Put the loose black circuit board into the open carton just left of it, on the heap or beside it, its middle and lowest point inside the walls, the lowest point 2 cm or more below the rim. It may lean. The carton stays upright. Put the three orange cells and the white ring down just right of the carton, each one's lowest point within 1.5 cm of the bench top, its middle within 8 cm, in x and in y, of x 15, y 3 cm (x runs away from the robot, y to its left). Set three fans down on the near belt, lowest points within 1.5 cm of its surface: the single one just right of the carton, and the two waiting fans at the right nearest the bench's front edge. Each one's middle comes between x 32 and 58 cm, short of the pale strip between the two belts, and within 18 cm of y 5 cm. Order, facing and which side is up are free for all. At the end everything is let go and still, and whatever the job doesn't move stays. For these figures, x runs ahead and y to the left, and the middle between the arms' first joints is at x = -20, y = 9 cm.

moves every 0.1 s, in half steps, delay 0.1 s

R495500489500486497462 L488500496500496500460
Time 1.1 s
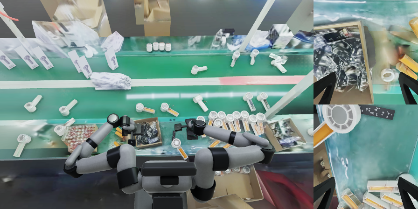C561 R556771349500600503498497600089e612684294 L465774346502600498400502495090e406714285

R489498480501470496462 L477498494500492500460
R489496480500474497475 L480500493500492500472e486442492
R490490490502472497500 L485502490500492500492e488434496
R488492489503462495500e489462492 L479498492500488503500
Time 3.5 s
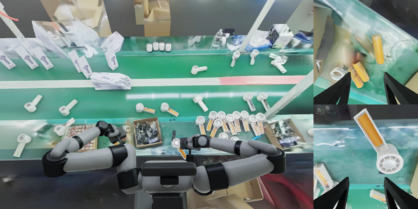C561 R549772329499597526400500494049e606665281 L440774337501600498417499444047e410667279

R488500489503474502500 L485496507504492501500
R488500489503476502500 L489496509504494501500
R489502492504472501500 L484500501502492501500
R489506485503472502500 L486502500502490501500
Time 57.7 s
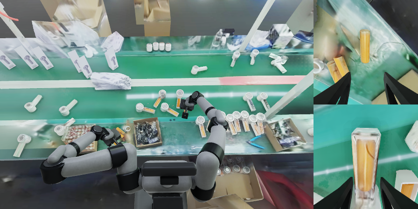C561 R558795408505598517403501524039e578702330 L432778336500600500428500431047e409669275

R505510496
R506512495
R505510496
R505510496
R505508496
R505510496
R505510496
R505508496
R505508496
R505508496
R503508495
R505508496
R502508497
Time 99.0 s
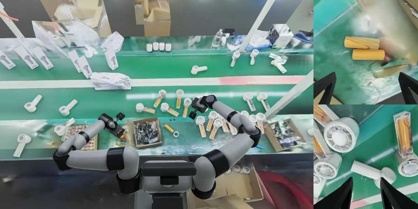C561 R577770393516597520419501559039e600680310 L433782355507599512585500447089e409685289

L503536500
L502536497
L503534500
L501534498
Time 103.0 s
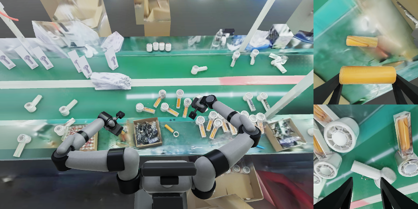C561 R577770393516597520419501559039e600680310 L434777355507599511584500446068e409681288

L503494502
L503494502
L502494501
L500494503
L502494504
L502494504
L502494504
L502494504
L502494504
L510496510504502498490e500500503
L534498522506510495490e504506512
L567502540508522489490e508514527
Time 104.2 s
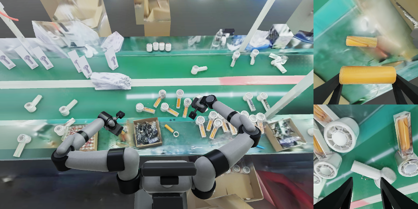C561 R577770393516597520419501559039e600680310 L435776356508599512584500445068e410682289

L607508554513534482490e515522545
L638506561515546479490e523526558
L664500560517556480490e532526569
L689490556517566480490e544524580
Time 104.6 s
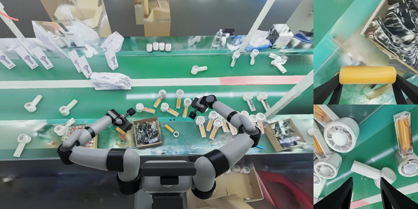C561 R577770393516597520419501559039e600680310 L459777367524596516564497423068e414685298

L705486535516576482490e556518584
L712482513515584486490e569510586
L709482486515590493490e580502584
L699484462513596499490e589496578
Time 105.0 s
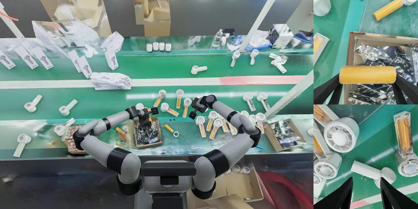C561 R577770393516597520419501559039e600680310 L499775371540591506512502401068e426688314

L678488443511598505490e597490571
L647498431512594514490e599484561
L615504425513588519490e598480548
L588510428511582523490e592480536
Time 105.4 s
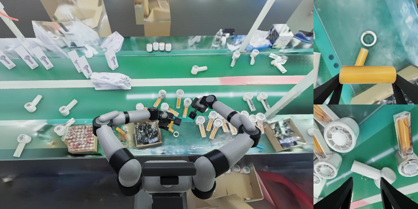C561 R577770393516597520419501559039e600680310 L529774358530595489449507414068e444686326

L560512440513572524490e585482526
L540512455511558523490e570484518
L524510466509544519490e554486511
L513508482506526512490e535492505
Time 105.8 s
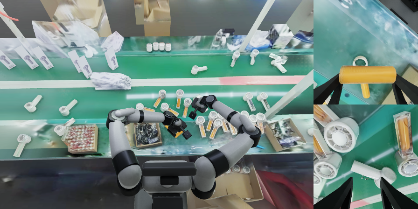C561 R577770393516597520419501559039e600680310 L538776348511599487418502443068e457683330

L503506492504510505490e515496503
L498504499
L499504502
hold
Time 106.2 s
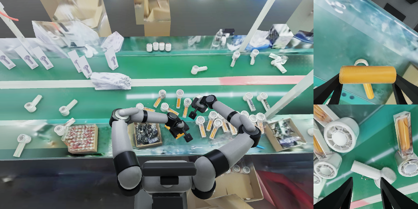C561 R577770393516597520419501559039e600680310 L539776347508599488415501447068e460682331

hold
hold
L497504500
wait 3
L500512500
L500524500
L501532498
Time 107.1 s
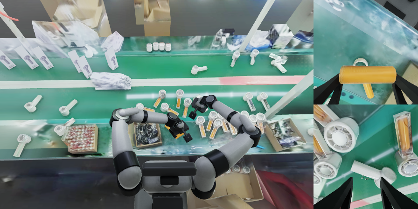C561 R577770393516597520419501559039e600680310 L538778348507599489415500447068e460683331

L503534495
L503532495
L505530496
L505532493
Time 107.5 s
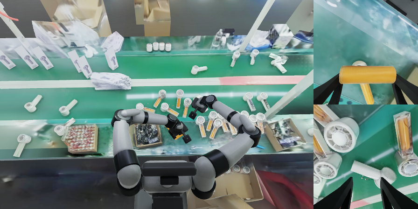C561 R577770393516597520419501559039e600680310 L538784348507599489416500446068e461686332

L505532493
L505522493
L506520495
L507526497
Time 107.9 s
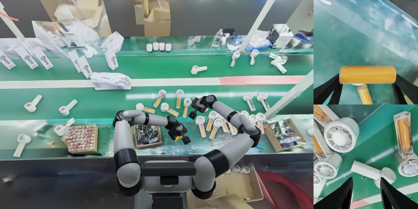C561 R577770393516597520419501559039e600680310 L538789348507599489415500447068e462690332

L503534495
L503532492
L506530492
L506530495
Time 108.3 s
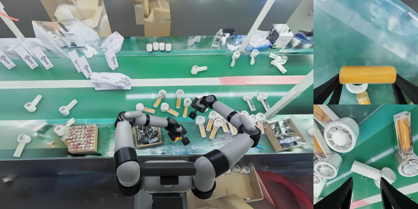C561 R577770393516597520419501559039e600680310 L538795348507599489415500447068e464694333

L506532495
L506532495
L506522492
L505510493498502499518
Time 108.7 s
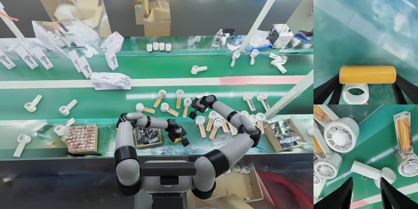C561 R577770393516597520419501559039e600680310 L538801348506599489416499446068e465697333

L506502495498502499518
L505500496498500499517
L505500496
L505500496
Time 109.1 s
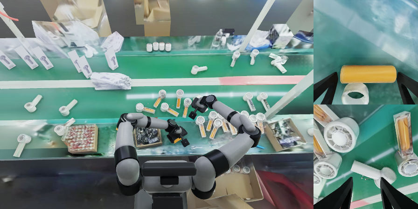C561 R577770393516597520419501559039e600680310 L538801348506599489415499447085e465697333

L503500495
L503500495
L505488496
L502476497
L503468495
L503464500
L500466503
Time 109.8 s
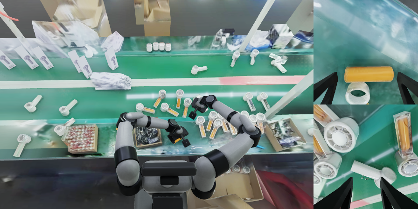C561 R577770393516597520419501559039e600680310 L539796347507599488414500449085e465695333

L502466501
L503464500
L500464500
L499476502
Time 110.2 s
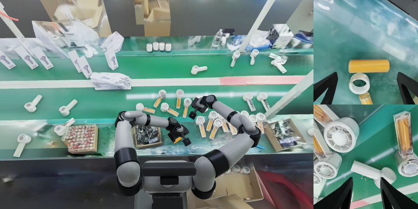C561 R577770393516597520419501559039e600680310 L539790347507599488414500449085e464691333

L499478502500498500463
L501472498498498499463
L503464500498500499477
L502464501
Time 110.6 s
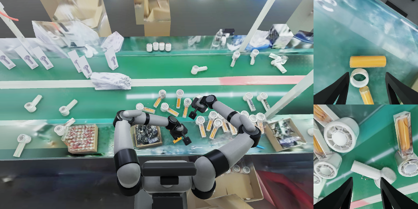C561 R577770393516597520419501559039e600680310 L539786347507599488414500448045e462688332

L500466500
L501464498
L503464500
L501466498
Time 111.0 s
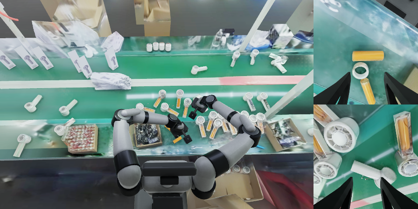C561 R577770393516597520419501559039e600680310 L539780347507599488414500448047e461684331

L501476498
L501488498
L501494498
L502496497
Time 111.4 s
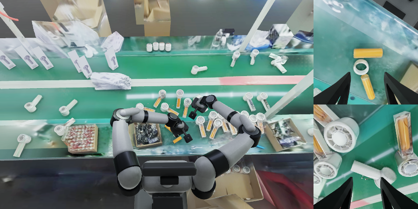C561 R577770393516597520419501559039e600680310 L539777347507599488414500448047e460682331

L502496497
L502494497
L502496497
L502496497
L502494497
L502494497
L502496497
L502496497
L501496498
L502496497
L499494502e493500500
L489492512499494494500e478504497
L475490529497490490500e456510493
L453492545498488489500e433518487
L431494556499484487500e417522478
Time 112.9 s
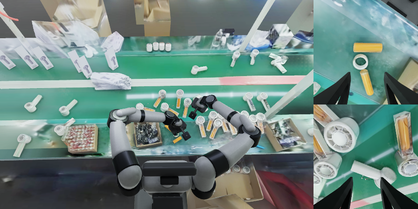C561 R577770393516597520419501559039e600680310 L534776353512599489417504444047e453683329

L404498559499482487500e404524466
L378502561501480488500e398524454
L352508559502478494500e396520443
L332514547503478500500e400516434
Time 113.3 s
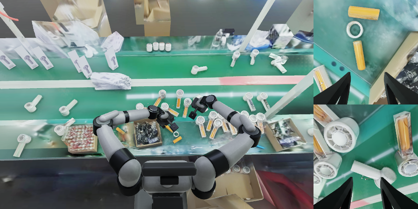C561 R577770393516597520419501559039e600680310 L512775366521598493425511435047e435687321

L315518533503478502500e405510423
L305520516503478507500e414504417
L299520500502480514500e425496415
L306516483500484517500e439488417
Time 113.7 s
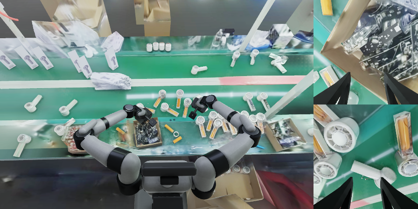C561 R577770393516597520419501559039e600680310 L475778372516599500434511425047e419688307

L321510469499488519500e452482422
L340506463499490519500e465480431
L371502460498492516500e475480443
L404500466496496512500e485484460
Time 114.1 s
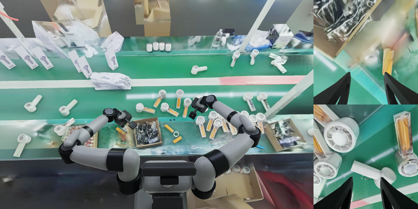C561 R577770393516597520419501559039e600680310 L442779366503600501439503421047e411685294

L446500476497498508500e492490477
L478500489e497496490
L497500498
hold
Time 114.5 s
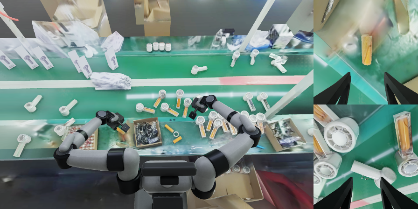C561 R577770393516597520419501559039e600680310 L436779363500600500440500420047e410683290

hold
hold
L500510500
L500522500
L500532500
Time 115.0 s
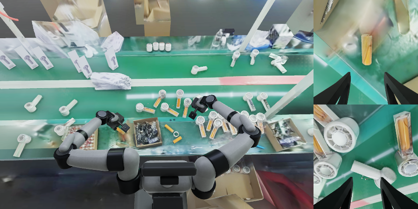C561 R577770393516597520419501559039e600680310 L435780363499600499440499420047e410684290

L497534500
L500532503
L500532503
L498532503
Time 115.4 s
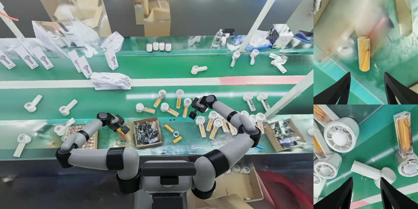C561 R577770393516597520419501559039e600680310 L434786363499600499439499420047e410687292

L500526503
L500526503
L500528503
L500532503
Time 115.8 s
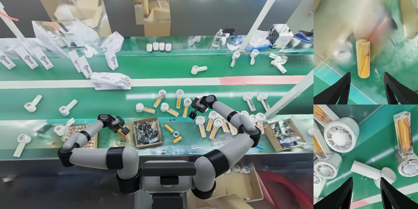C561 R577770393516597520419501559039e600680310 L434791363499600499439499420047e410690293

L500534503
L502534504
L502532504
L502530504
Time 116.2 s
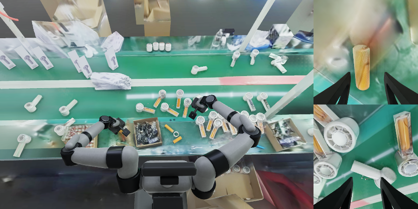C561 R577770393516597520419501559039e600680310 L434798362499600499439498420047e410694295

L502524504
L501514506501498498460
L501504506503498500460
L498500506503500500467
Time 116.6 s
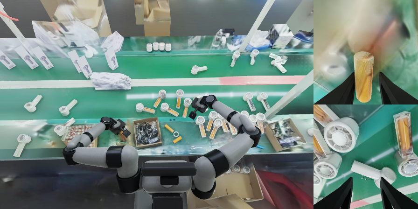C561 R577770393516597520419501559039e600680310 L434801363500600499440499420022e411696296

L498500503500500500479
L499500504501500498479
L498500503502498501479
L498488503
L499476502
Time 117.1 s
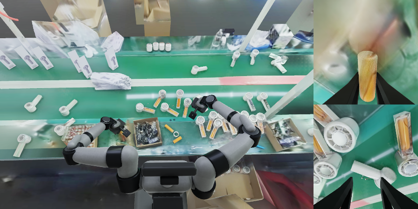C561 R577770393516597520419501559039e600680310 L434801363499600499440499420022e411695296

L503468502
L498464503
L497468500
L498468499
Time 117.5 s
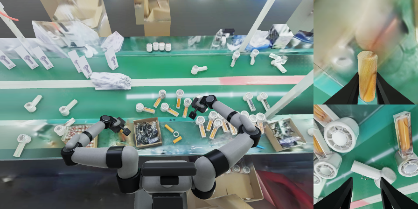C561 R577770393516597520419501559039e600680310 L435795364500600500439500420022e410693295

L498474499
L498472499
L501470496
L501466498
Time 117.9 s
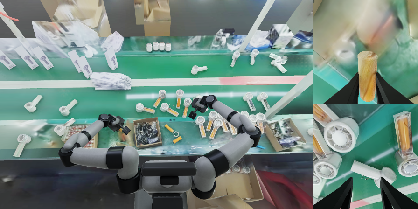C561 R577770393516597520419501559039e600680310 L435789364499600500440500420022e410689293

L500468497
L500468497
L502466497
L501472498
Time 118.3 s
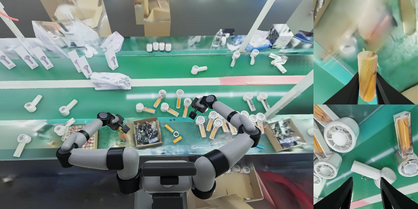C561 R577770393516597520419501559039e600680310 L435783364499600500440500420022e410686291

L501472498
L501470498
L503466500
L503466500
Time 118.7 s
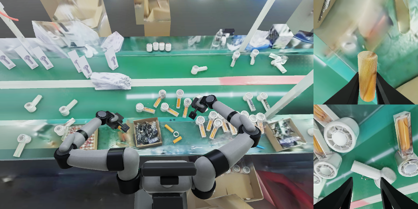C561 R577770393516597520419501559039e600680310 L435778364499600500440499420022e410683290

L501466498
L500464500
L499470502
L502480504
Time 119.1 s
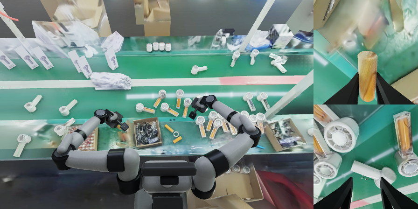C561 R577770393516597520419501559039e600680310 L434773363499600499440499420022e410681288

L503490502
L504494501
L502494501
L502494501
L502494501
L502494501
L502494501
L502496501
